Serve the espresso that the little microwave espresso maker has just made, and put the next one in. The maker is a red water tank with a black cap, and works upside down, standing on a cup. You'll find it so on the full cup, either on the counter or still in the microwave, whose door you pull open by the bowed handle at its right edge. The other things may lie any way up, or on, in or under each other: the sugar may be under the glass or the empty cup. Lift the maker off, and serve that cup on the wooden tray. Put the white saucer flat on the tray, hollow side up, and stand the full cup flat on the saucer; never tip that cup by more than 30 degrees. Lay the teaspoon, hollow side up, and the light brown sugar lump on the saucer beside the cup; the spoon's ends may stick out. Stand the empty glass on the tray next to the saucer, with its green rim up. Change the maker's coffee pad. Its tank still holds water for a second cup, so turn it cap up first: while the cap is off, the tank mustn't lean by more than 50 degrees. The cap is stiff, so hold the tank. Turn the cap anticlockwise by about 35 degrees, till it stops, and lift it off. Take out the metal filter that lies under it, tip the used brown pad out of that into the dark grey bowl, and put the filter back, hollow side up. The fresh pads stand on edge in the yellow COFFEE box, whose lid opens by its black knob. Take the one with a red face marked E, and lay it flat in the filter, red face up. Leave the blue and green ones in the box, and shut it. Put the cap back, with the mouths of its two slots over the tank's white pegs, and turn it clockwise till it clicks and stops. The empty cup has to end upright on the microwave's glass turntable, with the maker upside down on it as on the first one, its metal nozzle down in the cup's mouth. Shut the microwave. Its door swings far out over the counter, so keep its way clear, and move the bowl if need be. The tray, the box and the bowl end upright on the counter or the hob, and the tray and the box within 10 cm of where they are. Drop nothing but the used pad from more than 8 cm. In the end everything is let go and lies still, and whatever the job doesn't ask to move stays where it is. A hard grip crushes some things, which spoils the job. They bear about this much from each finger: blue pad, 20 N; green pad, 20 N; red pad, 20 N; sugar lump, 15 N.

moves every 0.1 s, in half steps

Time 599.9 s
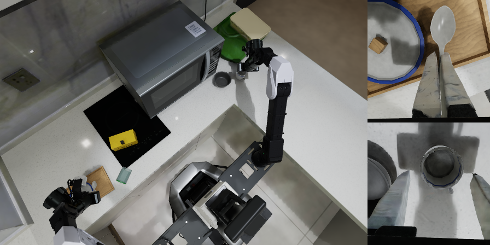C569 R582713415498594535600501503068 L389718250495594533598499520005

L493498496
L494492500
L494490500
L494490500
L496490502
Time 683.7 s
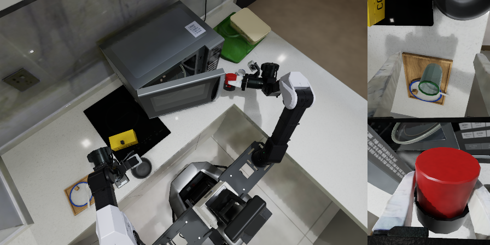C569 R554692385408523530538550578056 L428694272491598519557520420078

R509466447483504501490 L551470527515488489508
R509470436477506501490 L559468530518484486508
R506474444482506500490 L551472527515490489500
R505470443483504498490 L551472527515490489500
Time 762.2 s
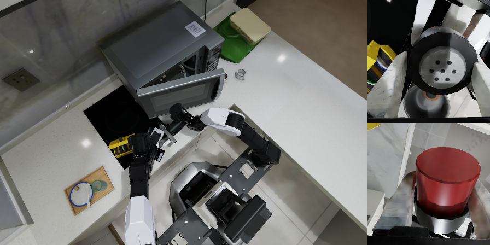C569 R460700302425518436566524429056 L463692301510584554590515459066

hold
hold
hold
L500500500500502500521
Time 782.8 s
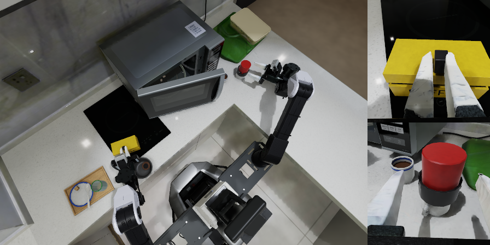C569 R590701411413504550550501587081 L421709301465522591593500536014

L505520488493500496500
L505520488493500496500
L505520488494500498500
L505520488494500498500
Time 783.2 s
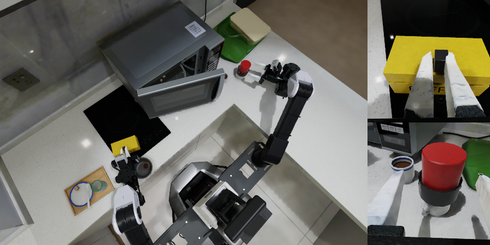C569 R590701411413504550550501587081 L421710300465524591593500536014

L504514493
L501506496
L501506496
L500506497
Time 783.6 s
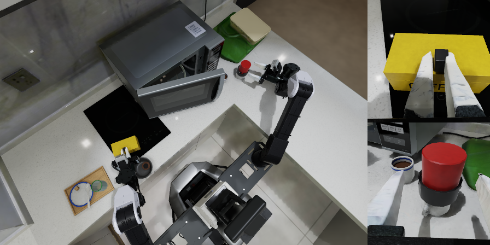C569 R590701411413504550550501587081 L421711300465524590593500536014

L500506497
L500504497
L501504499
L501504499
L501504499
L501504499497500500520
L501504499497500500520
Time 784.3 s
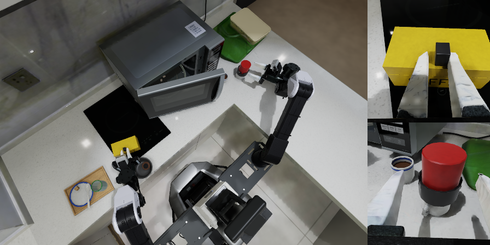C569 R590701411413504550550501587081 L421712299465527590593500536026

L499492504501500501512
L499492504
L497492503
L497492503
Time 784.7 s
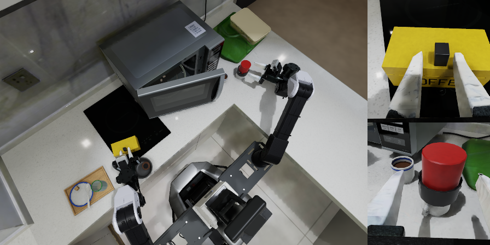C569 R590701411413504550550501587081 L422712299465527590593500536033

L497492503
L499492501
L499494501
L499494501
L500496503
L500496503
L500496500
L500496500
hold
R496504486497506497500 L504488493
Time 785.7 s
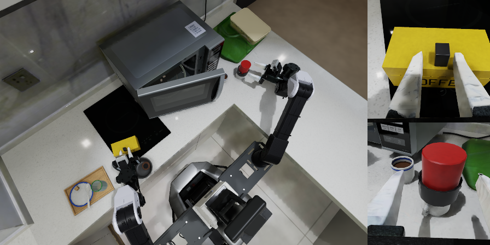C569 R590701411414504551551500586081 L421712299465527590593500536033

R491506474494512495500 L507478483
R479506452487520491495 L514462469
R469504438485526490495 L516456461
R471494451490516494500 L512466471
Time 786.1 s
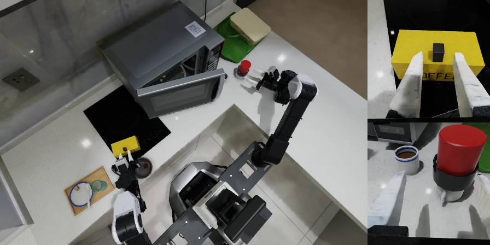C569 R588704402423514562563505577077 L424706294465527590593500536033

R460496457491514489500 L505484486
R452504458486522485500 L501498496
R449502458488512489500
R442504472491510489500
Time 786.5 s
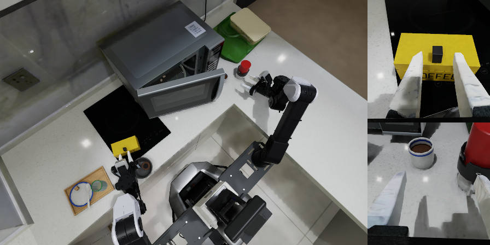C569 R580706396433526570573506568077 L424704293465526590593500536033

R435514486486518485500
R431516482487512488500
R429514496489510488500
R435520510489514488500
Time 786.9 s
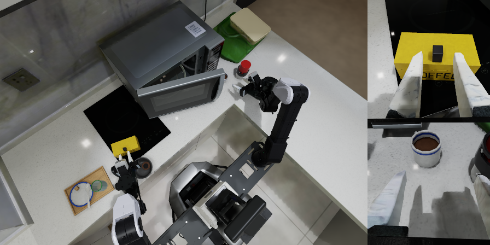C569 R570710396447538575583504556077 L424704293465526590593500537033

R433520510490510491500
R452514506493504493500
R465514509495504493500
R473514516495508493500
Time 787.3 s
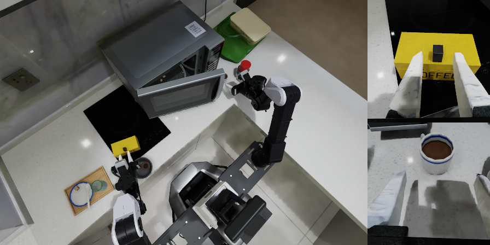C569 R563712398454544577586502551077 L424704293465526590593500537033

R473514516496506496500
R477514511496504496500
R484516510496504496500
R485514508
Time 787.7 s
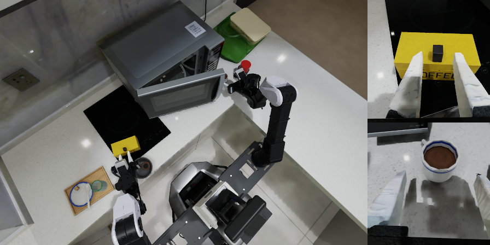C569 R559713401458546578588501547077 L424704293465526590593500536033

R485514508497504497500
R488514508496504496500
R483512507496502496500
R490508505
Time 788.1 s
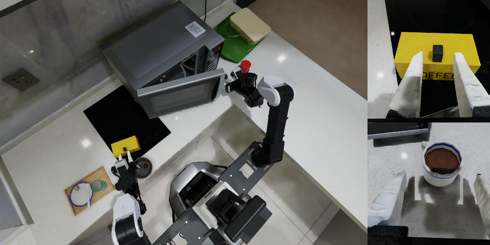C569 R557715403460549578589500545077 L424704293465526590593500536033

R492506501
R496506499
R497506497
R499506499
R499504499
R499504499
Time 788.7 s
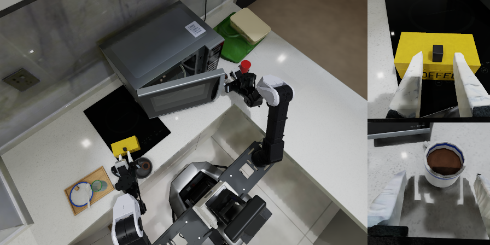C569 R557716403461549578589500545077 L424704293465526590593500536033

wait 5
R495508512
R491516522
R493514517
R494518513
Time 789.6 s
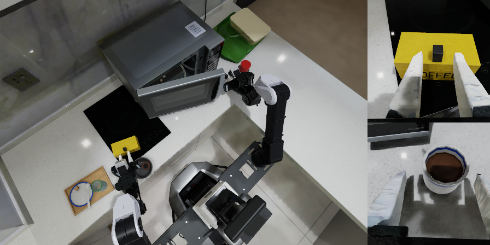C569 R556717406461549578589500545077 L424704293465526590593500536033

R494516516
R494516516500502500500
R495514512
R494512510
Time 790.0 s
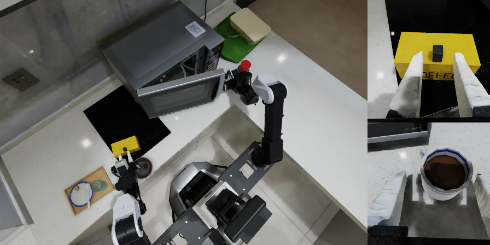C569 R555720408461549578590500544077 L424704293465526590593500536033

R494510513
R495510514
R496512510
R498508506499500501460
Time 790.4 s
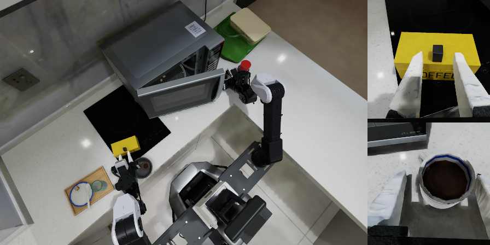C569 R554721410461549578590500544069 L424704293465526590593500536033

R499504501499500501460
R499500501500500500460
R500500500500500500460
R500500500500500500460
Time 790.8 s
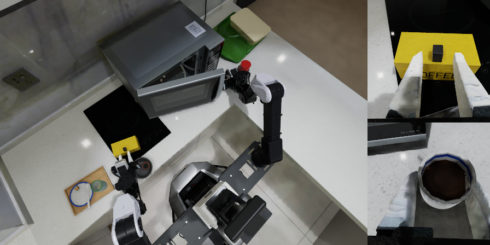C569 R554722411461549578590501544052 L424704293465526590593500536033

R500500500500500500460
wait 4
R500472500
R500446500500498500490
R504442471501488499490
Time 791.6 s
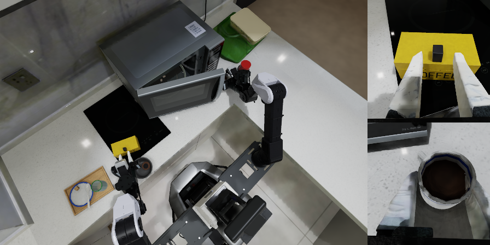C569 R554720409460552575589501546052 L424704293465526590593500536033

R508434454506478500490
R515446447506480500490
R523458443504484498490
R520468435503484500490
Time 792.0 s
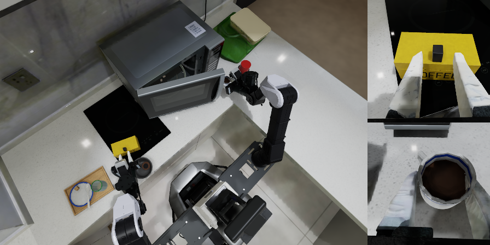C569 R555714397450553568581500559052 L424704293465526590593500536033

R521474433503486500490
R519476434504486498490
R518480431503486500490
R516482431503486500490
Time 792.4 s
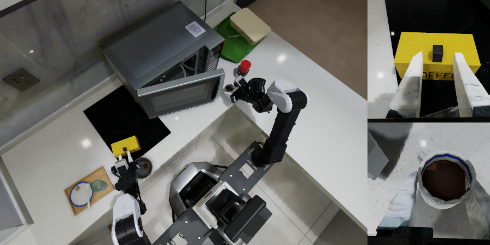C569 R557712383443554562574500568052 L424704293465526590593500536033

R514484433503488500490
R508484430503486500490
R507486432503486500490
R499486432503486500490
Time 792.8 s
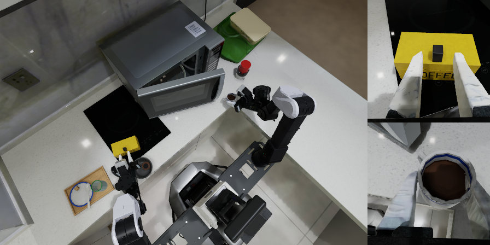C569 R558712368438555555566500575052 L424704293465526590593500536033

R489488431503484500490
R482488433503484500490
R464488441503482500490
R449488447503480500490
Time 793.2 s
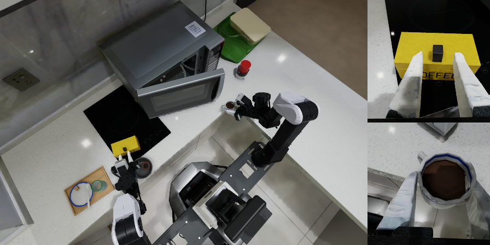C569 R554712356433556548558500582052 L424704293465526590593500536033

R443490450503480500490
R438490453501482501490
R432492456501482501490
R432492459503480503490
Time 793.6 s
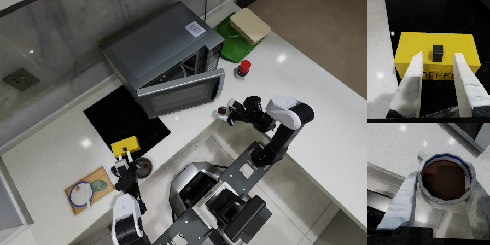C569 R542710348428556540549500587052 L424704293465526590593500536033

R432494459503480503490
R431496460501482501490
R431498460499482501490
R431496463500482503490
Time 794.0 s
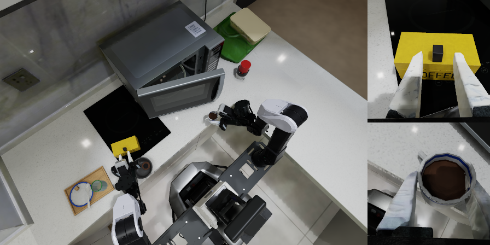C569 R530710341423555532539501592052 L424704293465526590593500536033

R431498463501482501490
R430498465503484503490
R428498463502484504490
R428500463500484503490
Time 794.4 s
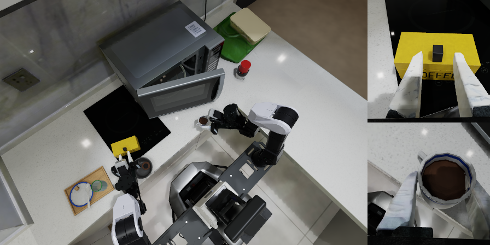C569 R517710334420554524530502595052 L424704293465526590593500536033

R430500465500484503490
R431500463502484504490
R431502463502486504490
R431504463502486504490
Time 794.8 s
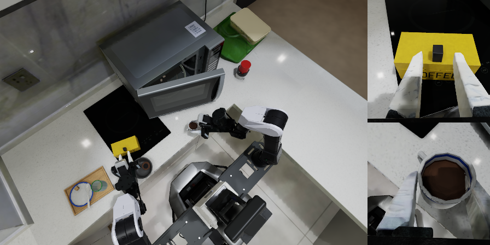C569 R503710327416552517521502598052 L424704293465526590593500536033

R431504463502486504490
R431508463500486503490
R433508465500486503490
R434516466501486501490
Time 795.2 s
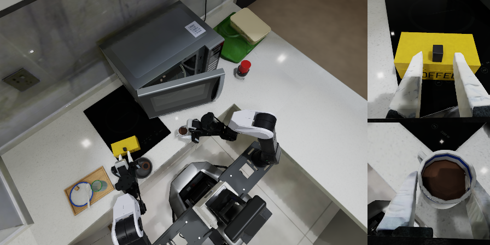C569 R491711321414550509512502599052 L424704293465526590593500536033

R440520468503486503490
R449522471501486501490
R462518480501490501490
R477522487501492501490
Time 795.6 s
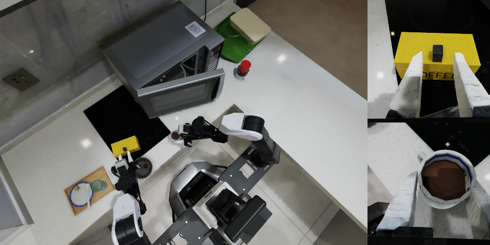C569 R482715316414550504505501600052 L424704293465526590593500536033

R488526492500494500490
R493526496
R494522498500496503490
R493516496
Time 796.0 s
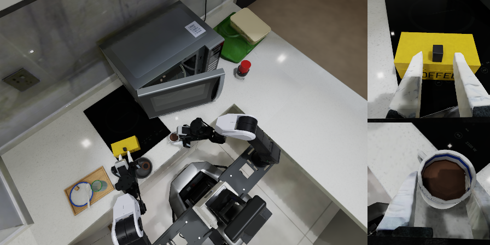C569 R480718315413549501502501600052 L424704293465526590593500536033

R496512499
R499512499
R499510499
R499512499
